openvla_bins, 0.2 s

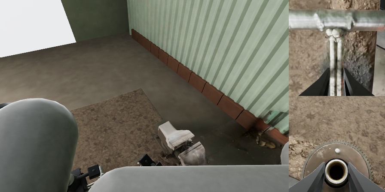R -4 336 664, -55 3 83, 69 -54 48, 33. L -258 401 624, 21 63 75, 45 62 -64, 20. Base. Camera 806, -1 -69 -72

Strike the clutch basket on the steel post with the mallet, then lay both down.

124 133 128 127 126 129 0 130 129 133 127 127 127 0 128 128 128
